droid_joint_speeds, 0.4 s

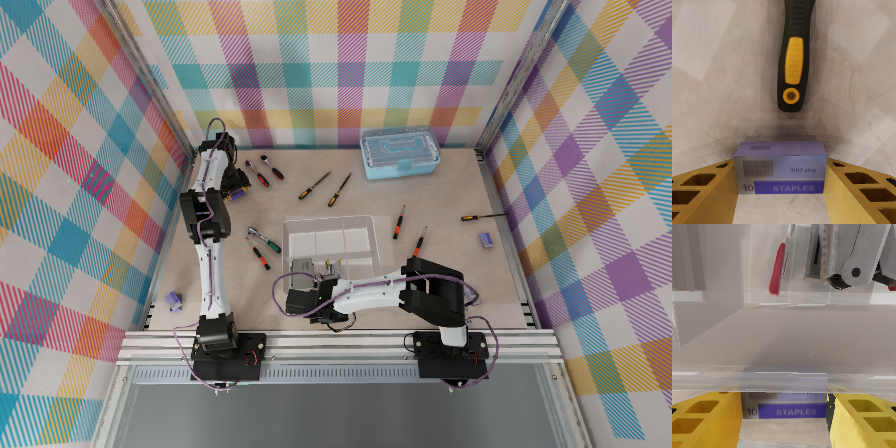R joints 81 110 68 -44 13 73, 94 32 17, 22 2 -97, 11 -99 0, 50. L joints 6 152 141 -73 -2 -28, 523 366 20, 9 6 -99, 55 -83 0, 50. Camera -162 6 950, 51 0 -86, 0 -100 -1

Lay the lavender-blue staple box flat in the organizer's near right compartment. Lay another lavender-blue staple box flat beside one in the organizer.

[0.03, -0.36, 0.01, -0.28, 0.06, -0.03, 0.58, -0.05, -0.58, -0.44, 0.11, 0.05, 0.31, 0.59]
